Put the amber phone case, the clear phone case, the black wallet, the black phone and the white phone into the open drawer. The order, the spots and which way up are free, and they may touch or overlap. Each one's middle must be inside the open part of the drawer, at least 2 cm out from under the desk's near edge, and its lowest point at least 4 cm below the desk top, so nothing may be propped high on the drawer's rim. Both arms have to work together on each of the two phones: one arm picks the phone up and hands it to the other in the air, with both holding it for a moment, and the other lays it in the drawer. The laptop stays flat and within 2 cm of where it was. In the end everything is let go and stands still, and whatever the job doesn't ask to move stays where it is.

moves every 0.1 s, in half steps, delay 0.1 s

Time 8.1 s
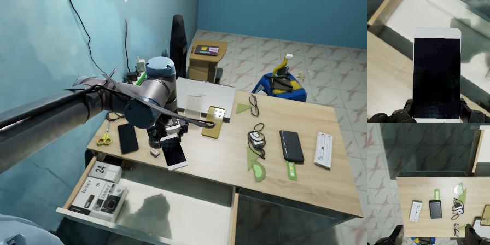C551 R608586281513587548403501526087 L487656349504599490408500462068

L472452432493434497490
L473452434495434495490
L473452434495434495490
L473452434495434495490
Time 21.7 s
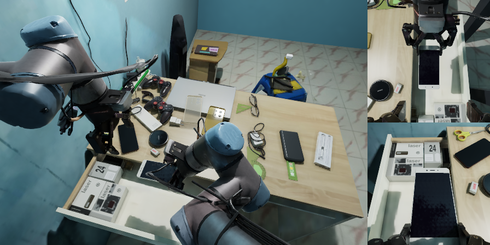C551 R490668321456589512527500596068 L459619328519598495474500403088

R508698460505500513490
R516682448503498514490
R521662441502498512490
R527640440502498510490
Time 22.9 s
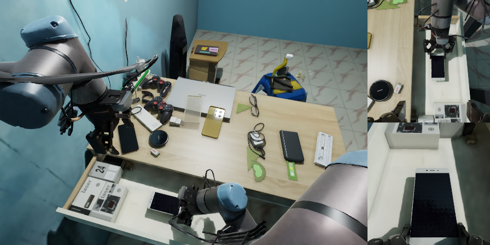C551 R494707308447584514525500597068 L459619328519598495474500403088

hold
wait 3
R500512500
R500524500
R500530500
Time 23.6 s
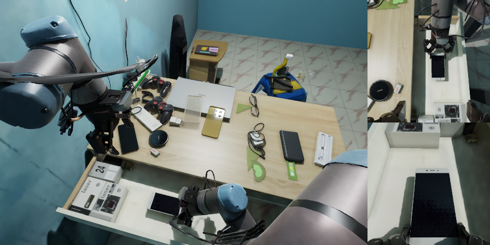C551 R495708308447584514525500597068 L459619328519598495474500403088

R500528502
R498524502
R498516502
R498510502
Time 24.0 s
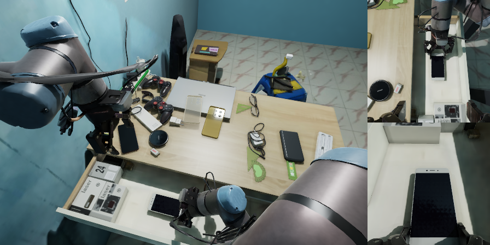C551 R495711308447584514525500597068 L459619328519598495474500403088

R498504502500500500520
R498502502500500500520
R498500502500500500520
R500498500500500500520
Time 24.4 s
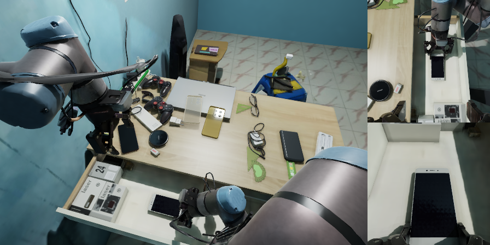C551 R495712308447584514525500597071 L459619328519598495474500403088

R500476500500500500517
R502454500
R521420494499500496500
R540396488498500492500
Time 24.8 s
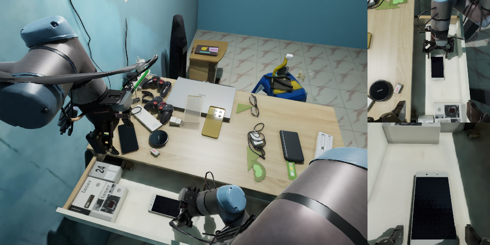C551 R495709308447584514526500597087 L459619328519598495474500403088

R571386480497500486500
R595382473496500480500
R612384470496500478500
R622388466493500477500
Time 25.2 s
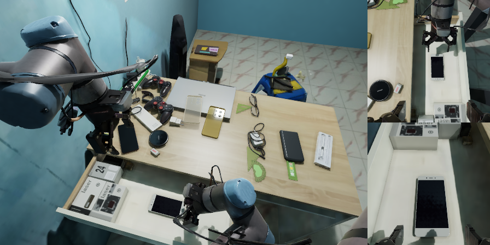C551 R503695306452587513526500597087 L459619328519598495474500403088

R612402468494500479500
R600414470494500481500
R571440478497500486500
R546462485498500490500
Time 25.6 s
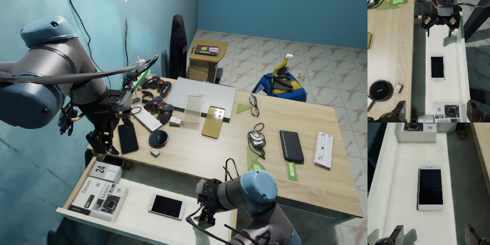C551 R516684303460591510526500597087 L459619328519598495474500403088

R527480491
R513490493
R507496496
R504498497
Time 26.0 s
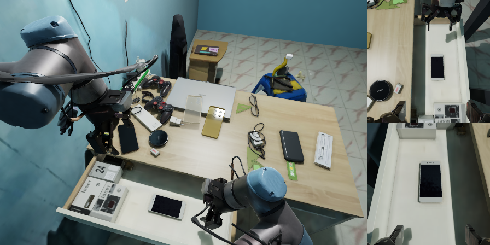C551 R519681302462592510526500597087 L459619328519598495474500403088

hold
hold
hold
hold
